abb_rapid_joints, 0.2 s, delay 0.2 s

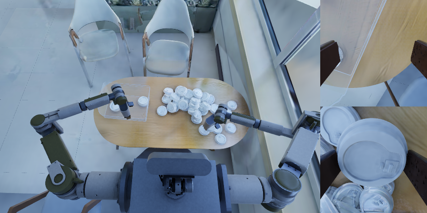R joints -26 48 -108 -115 -79 32, 407 -284 91, 1 -1 -100, -58 82 -1, 74. L joints 10 50 -104 -81 85 5, 454 278 190, 0 0 -100, -94 -35 0, 84. Camera -18 35 1268, 43 2 -90, 3 -100 -1
T_ROB_R: MoveAbsJ [-26.0,47.6,-107.9,-114.6,-79.5,32.4], vmax, fine, tool0;
T_ROB_R: g_MoveTo 74.5;
T_ROB_L: MoveAbsJ [10.3,49.7,-104.2,-80.8,85.3,5.4], vmax, fine, tool0;
T_ROB_L: g_MoveTo 84.0;

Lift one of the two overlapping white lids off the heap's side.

T_ROB_R: MoveAbsJ [-27.3,51.6,-105.9,-116.2,-79.9,32.9], vmax, fine, tool0;
T_ROB_R: g_MoveTo 33.3;
T_ROB_L: MoveAbsJ [10.3,49.7,-104.3,-80.7,85.3,5.2], vmax, fine, tool0;
